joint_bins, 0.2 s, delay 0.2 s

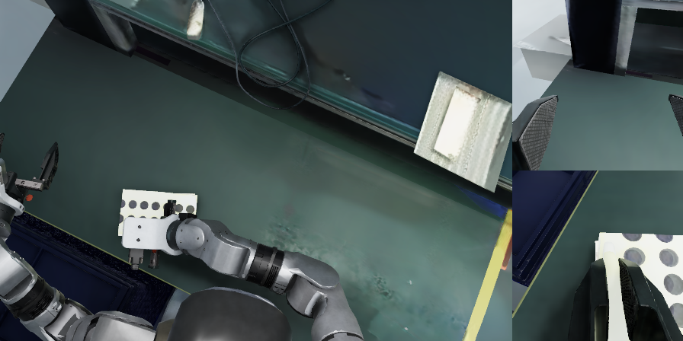R joints -57 9 66 12 18 43 20, 155 223 42, -4 79 -62, 98 16 14, 9. L joints -3 34 68 -21 -10 55 -59, 238 392 182, 96 5 -26, 6 -100 1, 82. Camera 101 -6 959, 22 5 -97, 24 -97 0

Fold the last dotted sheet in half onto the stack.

129 132 130 139 126 120 128 0 128 128 128 128 128 128 128 255
